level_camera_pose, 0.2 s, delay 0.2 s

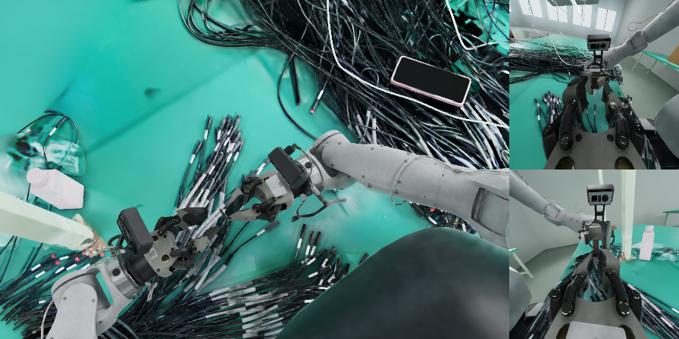R -42 813 155, -84 -25 -49, -53 18 83, 9. L -78 788 135, 83 -8 55, 53 -17 -83, 25. Camera 1018, 0 96 28, 100 0 0
R490703289416475451447518583009 L480697284583492555553483417025

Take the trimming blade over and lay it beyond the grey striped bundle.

R490703289416475451446518583000 L483697286583492555554483417024
